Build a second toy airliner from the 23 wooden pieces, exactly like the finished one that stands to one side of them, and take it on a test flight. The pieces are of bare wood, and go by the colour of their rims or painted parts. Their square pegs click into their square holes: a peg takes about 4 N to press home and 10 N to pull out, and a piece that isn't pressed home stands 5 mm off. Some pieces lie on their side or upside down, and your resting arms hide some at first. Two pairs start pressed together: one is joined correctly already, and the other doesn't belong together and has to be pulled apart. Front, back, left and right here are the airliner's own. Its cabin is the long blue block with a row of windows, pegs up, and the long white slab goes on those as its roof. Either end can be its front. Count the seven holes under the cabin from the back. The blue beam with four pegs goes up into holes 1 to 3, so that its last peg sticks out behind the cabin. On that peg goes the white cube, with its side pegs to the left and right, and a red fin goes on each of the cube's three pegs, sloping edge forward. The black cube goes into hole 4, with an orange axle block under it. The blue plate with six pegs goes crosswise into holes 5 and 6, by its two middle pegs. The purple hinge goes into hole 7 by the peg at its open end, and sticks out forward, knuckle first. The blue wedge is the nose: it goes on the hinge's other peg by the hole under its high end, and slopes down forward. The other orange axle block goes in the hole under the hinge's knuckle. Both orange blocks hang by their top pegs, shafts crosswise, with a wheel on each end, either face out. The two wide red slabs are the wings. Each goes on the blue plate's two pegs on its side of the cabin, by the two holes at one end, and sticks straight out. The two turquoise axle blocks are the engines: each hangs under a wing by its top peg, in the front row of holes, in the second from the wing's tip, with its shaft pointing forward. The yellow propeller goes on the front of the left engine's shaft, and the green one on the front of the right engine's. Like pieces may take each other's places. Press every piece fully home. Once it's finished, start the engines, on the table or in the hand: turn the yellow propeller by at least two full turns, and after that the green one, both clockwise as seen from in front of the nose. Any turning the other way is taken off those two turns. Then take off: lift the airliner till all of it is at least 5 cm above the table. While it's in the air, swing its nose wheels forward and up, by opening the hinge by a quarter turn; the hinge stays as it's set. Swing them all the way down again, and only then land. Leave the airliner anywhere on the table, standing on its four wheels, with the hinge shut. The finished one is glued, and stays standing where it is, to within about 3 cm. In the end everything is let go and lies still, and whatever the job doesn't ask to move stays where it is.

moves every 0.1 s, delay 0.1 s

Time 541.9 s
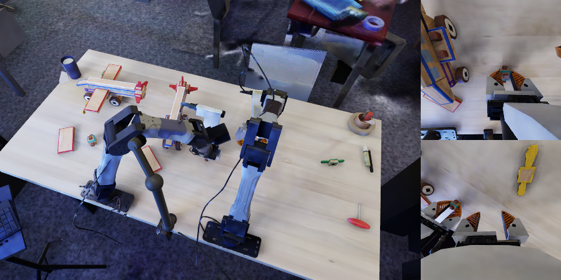C558 R547751400470595492593531517071 L506758394511594531594500467031

L500499501500500500519
hold
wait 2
L498490497
L497480494
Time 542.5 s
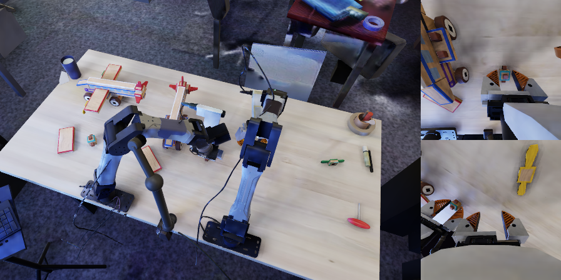C558 R547751400470595492593531517071 L506758394512594532594499467050

L492468489500498500500
L487458484500497498500
L476455481500493496500
L468455482500489494500
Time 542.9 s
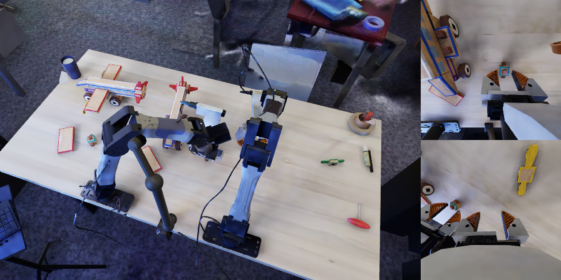C558 R547751400470595492593531517071 L505752391511595531594500467050

L460466483500487495500
L455479483499486498500
L454488484499485499500
L455490486500485499500
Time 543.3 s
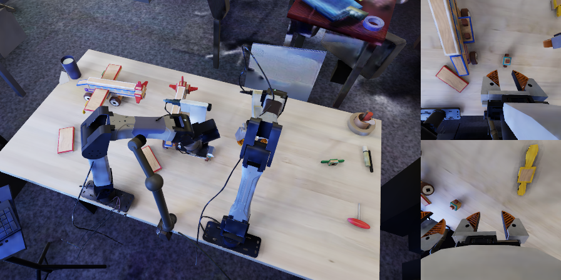C558 R547751400469595492593531517071 L496741385514594531597494476050

L454491488501484498533
L454491491502483498533
L453495493502482498518
L453498494502482498500
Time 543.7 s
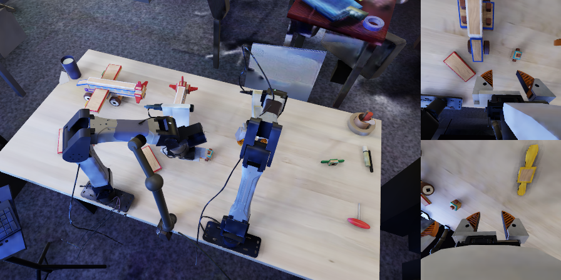C558 R547751400469595492593532517071 L484738381512594532599491489082

L452503495501481499500
L453506496501480500500
L454509498502479501500
L454512499502478502500
